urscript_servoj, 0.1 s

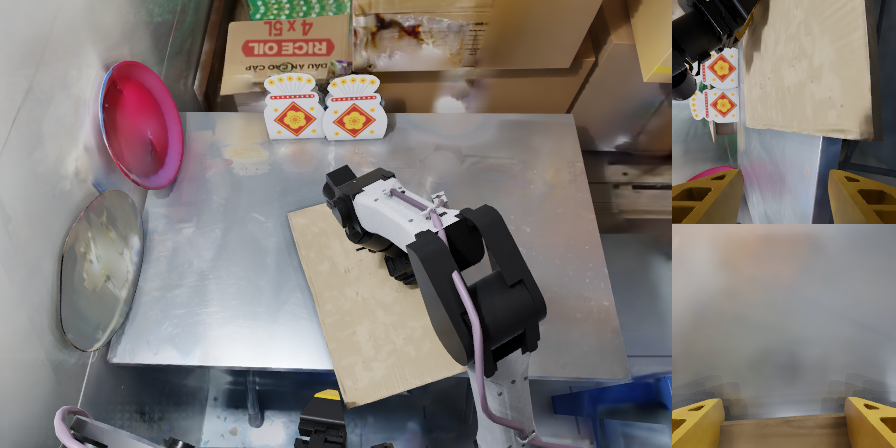R joints 29 122 82 -60 35 107, 351 -141 19, 15 -56 -81, -96 -27 0, 61. L joints -108 95 36 -47 -66 -24, 88 6 64, 90 -18 -39, -40 -5 -91, 43. Camera -12 -27 825, 46 4 -89, 1 -100 -4
servoj([0.5059, 2.1275, 1.4224, -1.0430, 0.6108, 1.8673]) # right
rq_move(89) # right
servoj([-1.8889, 1.6635, 0.6343, -0.8125, -1.1527, -0.4243]) # left
rq_move(139) # left

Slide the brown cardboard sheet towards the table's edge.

servoj([0.4983, 2.1093, 1.4189, -1.0407, 0.5201, 1.8618]) # right
rq_move(90) # right
servoj([-1.9750, 1.8266, 0.6301, -0.7252, -1.2670, -0.4334]) # left
rq_move(136) # left
